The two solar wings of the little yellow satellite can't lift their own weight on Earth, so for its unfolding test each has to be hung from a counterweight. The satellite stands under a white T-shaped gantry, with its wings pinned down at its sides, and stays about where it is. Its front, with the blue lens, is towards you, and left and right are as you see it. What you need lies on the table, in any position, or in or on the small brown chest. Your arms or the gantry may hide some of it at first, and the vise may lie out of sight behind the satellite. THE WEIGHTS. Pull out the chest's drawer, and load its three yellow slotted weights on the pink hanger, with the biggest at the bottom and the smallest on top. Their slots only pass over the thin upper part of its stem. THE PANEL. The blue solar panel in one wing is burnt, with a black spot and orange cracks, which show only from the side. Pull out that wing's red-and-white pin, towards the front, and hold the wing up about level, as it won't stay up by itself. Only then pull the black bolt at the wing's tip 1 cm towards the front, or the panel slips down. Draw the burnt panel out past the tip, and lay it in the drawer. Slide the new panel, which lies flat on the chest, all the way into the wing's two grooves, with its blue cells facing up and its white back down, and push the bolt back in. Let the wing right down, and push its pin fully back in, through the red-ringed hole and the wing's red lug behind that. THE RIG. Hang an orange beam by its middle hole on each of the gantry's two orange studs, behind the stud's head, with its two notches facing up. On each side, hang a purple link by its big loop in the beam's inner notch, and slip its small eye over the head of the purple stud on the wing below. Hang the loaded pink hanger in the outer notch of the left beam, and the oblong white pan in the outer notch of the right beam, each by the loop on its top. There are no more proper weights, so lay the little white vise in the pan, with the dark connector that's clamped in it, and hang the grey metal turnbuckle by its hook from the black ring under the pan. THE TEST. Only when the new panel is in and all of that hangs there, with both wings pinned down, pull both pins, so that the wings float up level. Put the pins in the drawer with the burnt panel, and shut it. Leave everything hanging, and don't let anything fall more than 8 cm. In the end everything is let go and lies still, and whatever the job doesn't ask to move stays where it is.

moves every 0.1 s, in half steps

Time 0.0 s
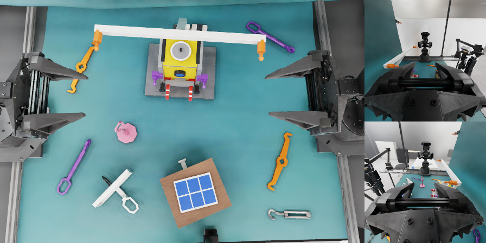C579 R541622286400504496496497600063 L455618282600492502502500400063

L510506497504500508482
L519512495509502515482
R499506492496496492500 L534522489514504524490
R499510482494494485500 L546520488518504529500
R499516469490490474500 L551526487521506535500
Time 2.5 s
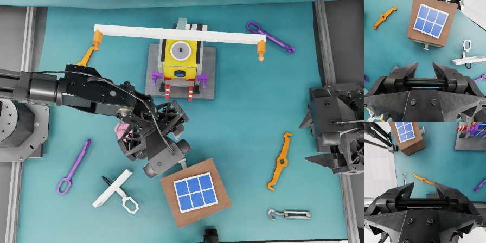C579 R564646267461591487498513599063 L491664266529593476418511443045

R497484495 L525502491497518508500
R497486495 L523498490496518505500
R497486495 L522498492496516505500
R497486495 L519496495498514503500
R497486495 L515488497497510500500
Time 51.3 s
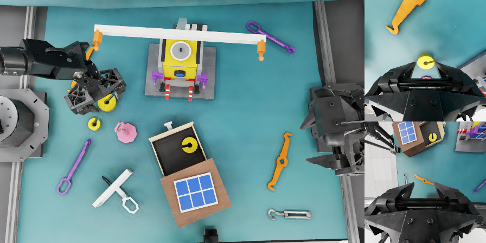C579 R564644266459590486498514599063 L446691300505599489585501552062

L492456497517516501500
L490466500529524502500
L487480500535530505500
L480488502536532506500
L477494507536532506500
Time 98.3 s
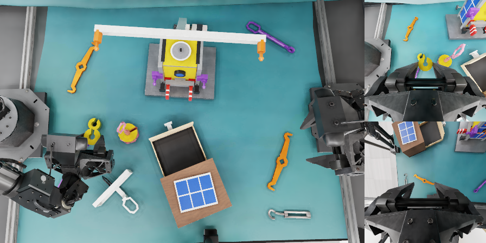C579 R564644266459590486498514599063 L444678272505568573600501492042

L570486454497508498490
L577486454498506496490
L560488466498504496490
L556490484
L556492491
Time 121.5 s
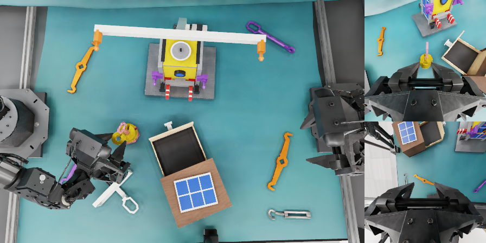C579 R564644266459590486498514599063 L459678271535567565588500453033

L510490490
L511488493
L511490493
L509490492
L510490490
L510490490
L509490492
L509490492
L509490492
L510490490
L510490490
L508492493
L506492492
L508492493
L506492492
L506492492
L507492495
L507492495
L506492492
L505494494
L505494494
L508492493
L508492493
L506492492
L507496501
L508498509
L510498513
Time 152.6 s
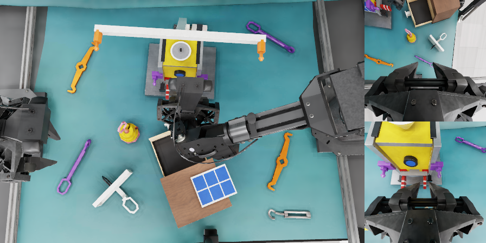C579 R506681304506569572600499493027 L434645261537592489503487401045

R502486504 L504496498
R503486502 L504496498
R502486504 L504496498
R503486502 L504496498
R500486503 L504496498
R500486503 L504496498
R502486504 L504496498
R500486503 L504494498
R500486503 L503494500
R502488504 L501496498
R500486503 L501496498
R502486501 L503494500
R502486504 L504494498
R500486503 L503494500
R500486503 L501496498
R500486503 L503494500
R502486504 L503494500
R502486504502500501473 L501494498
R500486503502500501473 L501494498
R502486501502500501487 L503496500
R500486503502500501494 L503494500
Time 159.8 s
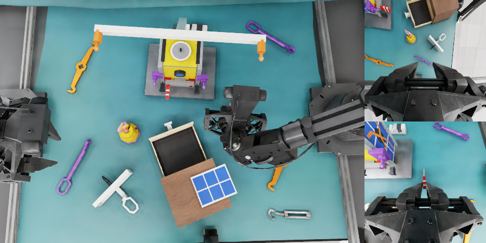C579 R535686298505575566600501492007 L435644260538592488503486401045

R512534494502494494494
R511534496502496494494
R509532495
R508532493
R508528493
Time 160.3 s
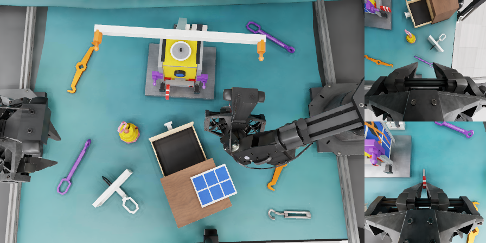C579 R535690298504575566600501493007 L435644260538592488503486401045

R508528493
R507528495
R508526493
R509520495
R509514495
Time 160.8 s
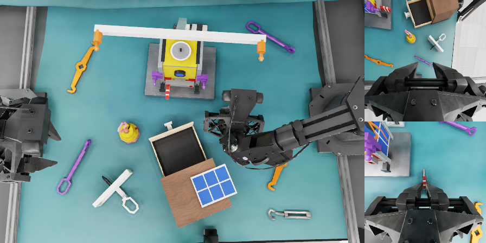C579 R535692298504575566600501493007 L435644260538592488503486401045

R508514493
R509516495
R509514495
R509514495
R509514495
R509514495
R508514493
R508510496
R507510498
R505508497
R507510498
R507510498
R507510498
R507510498
R507508498
R505508497
R505508497
R505508497
R507510498
R505508497
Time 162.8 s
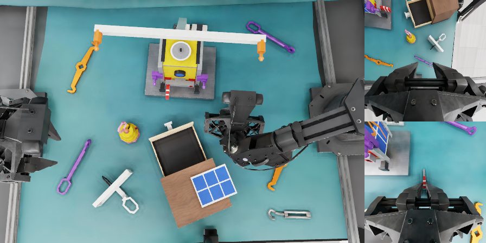C579 R536693297505574567600500493007 L435644260538592488503486401045

R504506498
R506506499
R504506498
R504508498
R503510500
R504510498
R504510498
R504510498
R504510498
R504508498
R504510498
R504510498
R504510498
R502504497500500500520 L526498490492500494481
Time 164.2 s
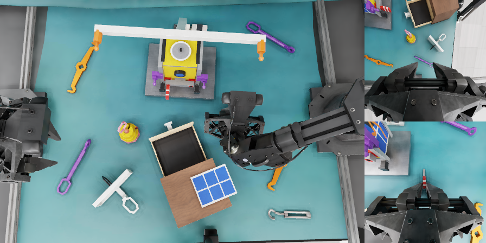C579 R536693297504574567600500494009 L435644260538592488502486401041

R500496497499500502520 L553496481486502489481
R498488486499500502515 L576496479482502484489
R497480475 L584496478481500482500
R493472467 L587496474478500480500
R490476471 L561494482483498486500
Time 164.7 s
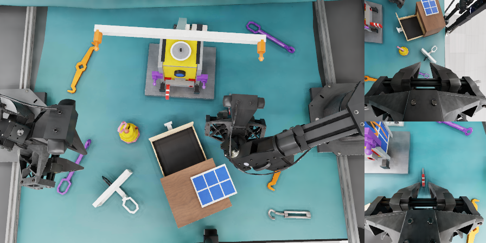C579 R536691295505574567600499493025 L450644255548584476499473404027

R491476473495500503500 L560494489483494486500
R494474472492502504500 L570494489482494484500
R495470468492504504500 L587492490479492478500
R494476475495502503500 L563492494485494483500
R503484480489508501500 L564492500485490483500
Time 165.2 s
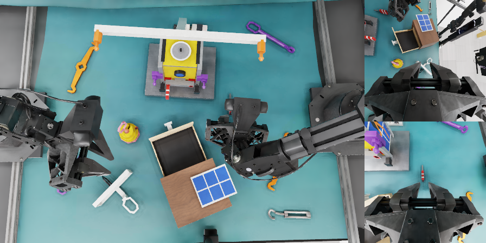C579 R537687290507576565600499490025 L464644253558575468498462408027

R511492483480516502500 L573490502485486480500
R514492486478520503500 L583488505482484478500
R516494487475522503500 L585488512483480476500
R517496488473524502500 L586490517485476478500
R517496488476522501500 L579490519488478480500
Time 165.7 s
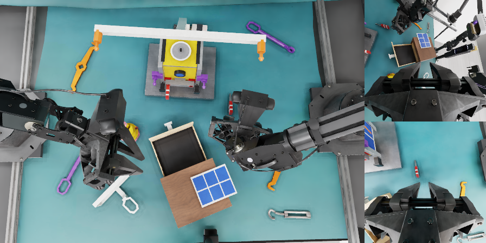C579 R540687287514586550597498476025 L480644254572562468503452412027

R523498487477524500500 L580488525489474478500
R524498486474524500500 L580490531491470480500
R520498488477522500500 L568490531492474481500
R522500489476526499500 L569490532494472482500
R525500484471528498500 L574492536495466483500
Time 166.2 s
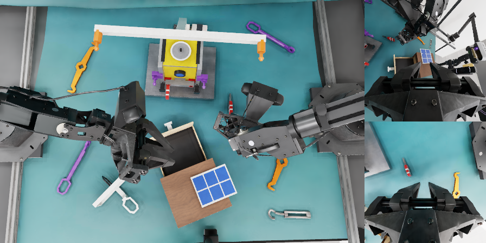C579 R545687283522592531591491460025 L496644259584551481514446417027

R519500489478522498500 L554490528498474486500
R520498488478524498500 L550492530502472488500
R524500483474528497500 L557492538503466487500
R526500483470536496500 L561496546503458490500
R525498484468538498500 L557496548503454492500
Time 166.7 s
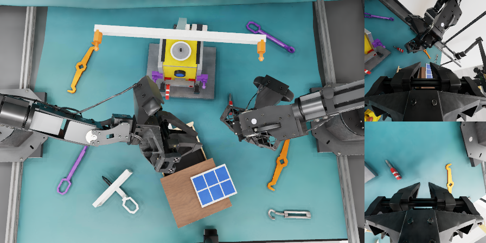C579 R550687280528596508581481444025 L509645268589544505532445422027

R524498483470538496500 L548496549505454497500
R522498482470538496500 L543496549506454499500
R519498482470540496500 L534498547506456502500
R516498482471540498500 L527500547506456505500
R515498484473540496500 L519500543507458508500
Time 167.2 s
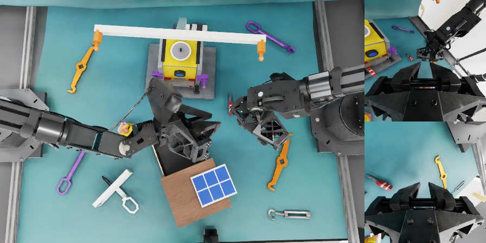C579 R555687277529593480562465429025 L518648279581546538558451435027

R514498486471540495500 L515500542504458511500
R510496487471540495500 L508500542502458514500
R507494491473542496500 L505500542502460517500
R505494491473542496500 L500500541501460518500
R502490491473542496500 L495502545498460522500
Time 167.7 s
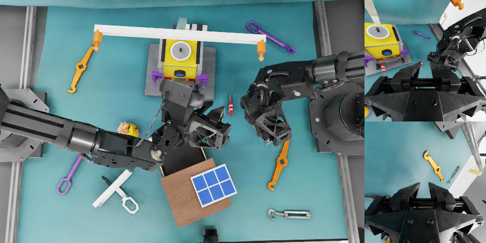C579 R557686274522586454539449423025 L520652288557555561582463456027

R498490496473542496500 L492504542496462525500
R495486496474542497500 L488502541493464525500
R490484500474544497500 L483504538490466525500
R489484501473544499500 L483504535489468527500
R486482504473542499500 L482504529485472529500
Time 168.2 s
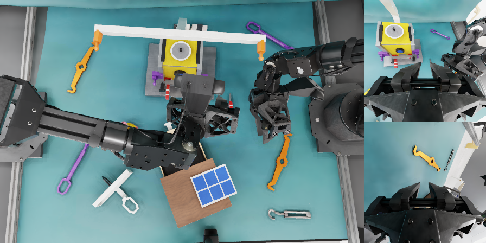C579 R556683274506576435515435426025 L518657295526568568596482481027

R484482508473542499500 L482504526485474529500
R481478511472544500500 L483498522486480524500
R482478513472544500500 L485496519487484520500
R480478515470542502500 L492488514491490508500
R479478517470542502500 L498480509496494499500
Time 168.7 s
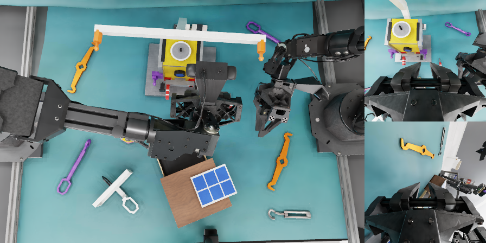C579 R553679276486563424497423436025 L515661298505577564600499494027

R478478521470542502500 L502478504
R480478522470544502500 L501480506
R480478525469544504500 L501478506
R478478528471544505500 L501480506
R479476532469542506500 L501478506
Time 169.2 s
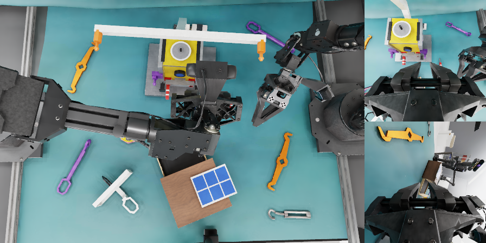C579 R548673282458545421484411457025 L515661298504577563600499495027

R480476535471542508500 L501478506
R483478538470542509500 L501480506
R485478539470542509500 L501480506
R486478543471544510500 L501478506
R488478544474544510500 L501478506
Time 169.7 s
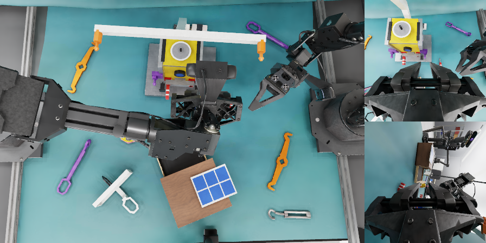C579 R545667290433527431483404479025 L515661298504577563600499495027

R493478548476544511500 L501480506
R496480550476544514500 L501478506
R499482556478544515500 L501478506
R502484552479542514500 L501478506
R503490538484530508500 L501478506
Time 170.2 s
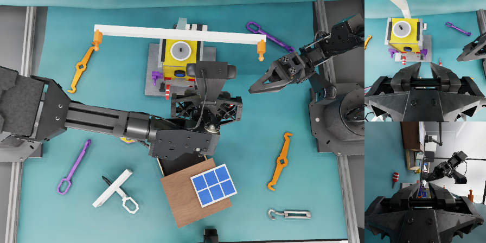C579 R544662299415512449490401494025 L515661298504577563600499495027

R504494531487526507500 L501478506
R505494529488524506500 L501478506
R506496531488524506500 L502480504
R507496526491522505500 L501480506
R505500519492516504500 L502482504
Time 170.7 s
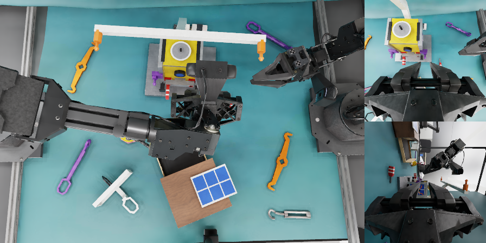C579 R545660305407504463495400500025 L515661298504577563600499495027

R505500517492514504500 L500480503
R506500518490514503500 L500480503
R505500519492516504500 L500482503
R507500521492516504500 L500482503
R504502514492512501500 L500480503
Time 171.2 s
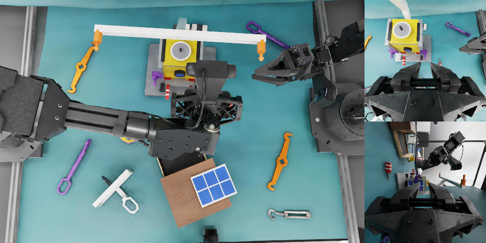C579 R546659308404501471499400501025 L515660298505577563600498495027

R504504508493508499500 L500486503
R502504504494504498500 L500490503
R502506504494504498500 L500494503
R502506504494504498500
R502504504494504498500
R502504504494504498500
R502504504494504498500
R503504502493504499500
R502504504494504501500
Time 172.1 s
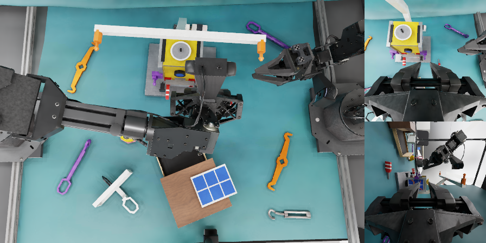C579 R546659308404501472499400502025 L515659298506577563600497495027

R502502504494504501500
R502504504494504498500
R502506504494504498500
R502504504494504498500
R502504504494504498500
R502506504494504498500
R502504504494504498500
R502504504494504498500
R502504504493504499500
R502502504494504501500
R502504504494504498500
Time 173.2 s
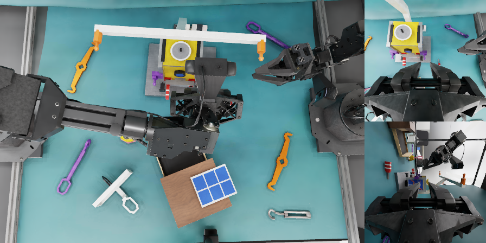C579 R546659308404501472499400502025 L515659298506577563600497495027

R502504504494504498500
R502504504494504498500
R502504504493504499500
R502504504493504499500
R502504504494504498500 L498522509500502503500
R502504504494504498500 L498538516501502506500
R502504504494504498500 L495540519501500506500
R502504504494504498500 L492548519501498508500
R502504504496504499500 L491552518501498508500
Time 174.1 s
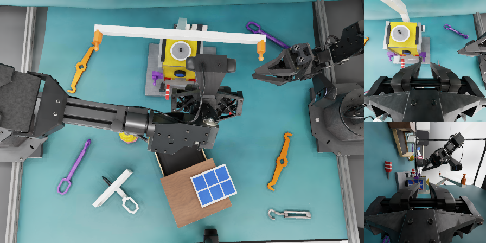C579 R546659308404501472499400502025 L516660301507577563600496494027

R502504504493504499500 L492556517501500508500
R502504504496504499500 L492556514500500510500
R502504504496504499500 L493550512501498508500
R502504504496504499500 L492548514501498508500
R502502504496504499500 L491544511501498508500
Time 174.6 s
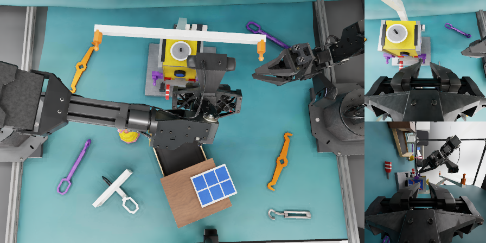C579 R546659308404501472499400502025 L516664303507577563600497493027

R502504504494504498500 L490546513501498508500
R502504504494504498500 L492546514502498507500
R502504504494504498500 L490544513501498506500
R503504502493504499500 L490540510499498507500
R502502504494504501500 L489536507499498507500
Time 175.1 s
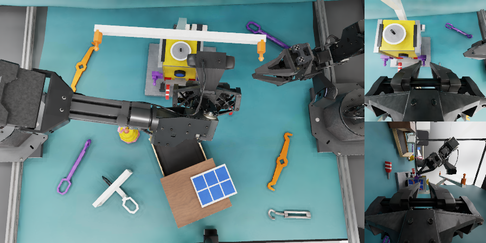C579 R546659308404501472499400502025 L516666305507577563600497493027

R502502504494504501500 L490534503499498507500
R502504504494504498500 L490534503501498508500
R502506504494504498500 L490534503501498508500
R502504504494504498500 L490532500501498508500
R502504504494504498500 L490532503499498507500
R502504504494504498500 L492530501501498506500
R502504504493504499500 L492532501501498506500
R502502504494504501500 L492530501499498507500
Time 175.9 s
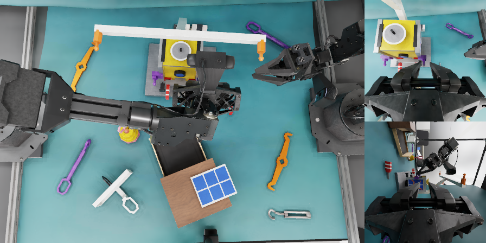C579 R546659308404501472499400502025 L516666305507577563600497493027

R502504504496504499500 L492530501499498507500
R502504504494504498500 L492532501499498507500
R502504504494504498500 L493532502501498506500
R502504504494504498500 L492532501501498506500
R502504504496504499500 L492532501499498507500
R502504504496504499500 L493530502499498507500
R502504504493504499500 L490532503499498507500
R502504504493504499500 L493530502501498506500
R502504504493504499500 L493530502501498506500
R502504504494504498500 L492530501501500508500
R502504504496504499500 L493530502501500506500
R502504504494504498500 L493530502501498506500
R502504504496504499500 L490530503499498507500
R502504504494504498500 L490530503501498508500
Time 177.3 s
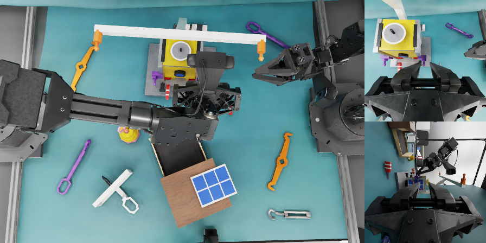C579 R546659308404501472499400502025 L516667305507577563600497494027

R502504504494504498500 L490532503501498508500
R502504504494504498500 L492530501499498507500
R502504504496504499500 L490534503499498507500
R502504504493504499500 L490542503501498508500
R502502504494504501500 L490540503501498508500
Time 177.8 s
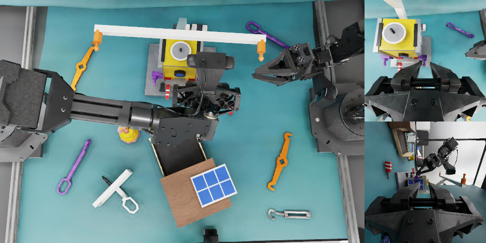C579 R546659308404501472499400502025 L516667305506577563600498494027

R502504504493504499500 L488544503500498510500
R502504504494504498500 L488546503500498510500
R502506504494504498500 L486546502500498510500
R502504504494504498500 L486542502501498508500
R503504502494504498500 L488538503501498508500
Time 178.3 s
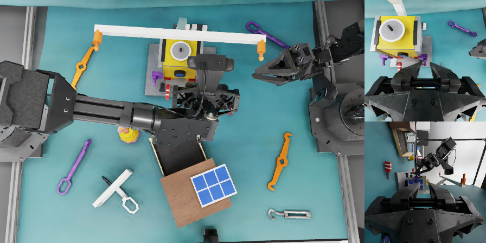C579 R546659308404501472499400502025 L516669305505577563600499494027

R502504504494504498500 L488536503501498508500
R502504504493504499500 L489534501501498508500
R502504504496504499500 L489534501501498508500
R502504504496504499500 L490532503499498507500
R502504504496504499500 L489530501501498506500
R502504504496504499500 L490532503501498508500
R502504504494504498500 L490532503499498507500
R502504504496504499500 L490530503501498506500
R502504504494504498500 L490528503501498506500
R502504501494504498500 L490528503501498506500
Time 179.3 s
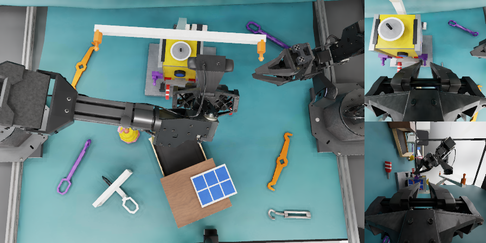C579 R546659308404501472499400502025 L515670305504577563600499494027

R502504504496504499500 L490528503501498506500
R502502504494504501500 L490530503501498508500
R502502504493504499500 L490528503499498507500
R502504504494504498500 L490528503501498506500
R502504504494504498500 L490528503501498506500
R502504504494504498500 L490528503501498506500
R502504504496504499500 L490528503501498506500
R502504501494504498500 L490528503499498507500
R502504504496504499500 L490528503499498507500
R502504504494504498500 L490528503501498506500
R502504504494504501500 L490528503501498506500
R502502504494504501500 L490530503499498507500
R500504503496504499500 L489528504499498507500
R502504504494504498500 L490528503502498507500
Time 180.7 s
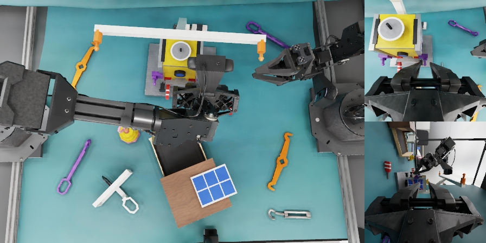C579 R546659308404501472499400502025 L515670305504578563600499494027

R502506501494504498500 L490528503501498506473
R500504503494504498500 L490530503499498507473
R502504501494502498500 L490528503499498507487
R502504501494502498500 L492530501501498506493
R502504501496502499500 L490528500501498506493
